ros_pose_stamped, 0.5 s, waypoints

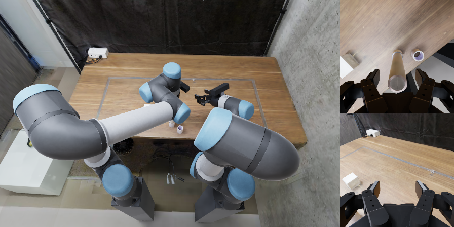R 459 -118 214, 68 56 -47, 59 -80 -8, 62. L 382 41 170, 0 1 -100, -65 -76 0, 62. Camera -195 29 1016, 55 2 -84, 3 -100 0
right_pose: {position: {x: 0.4594, y: -0.1182, z: 0.2144}, orientation: {x: -0.822, y: -0.249, z: -0.475, w: 0.194}}
right_gripper: {position: 0.0617}
left_pose: {position: {x: 0.3822, y: 0.0407, z: 0.1705}, orientation: {x: -0.938, y: 0.348, z: 0.002, w: 0.002}}
left_gripper: {position: 0.0620}

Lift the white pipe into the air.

right_pose: {position: {x: 0.4750, y: -0.1007, z: 0.2018}, orientation: {x: -0.767, y: -0.319, z: -0.515, w: 0.212}}
right_gripper: {position: 0.0620}
left_pose: {position: {x: 0.3824, y: 0.0405, z: 0.1706}, orientation: {x: -0.938, y: 0.348, z: 0.001, w: 0.002}}
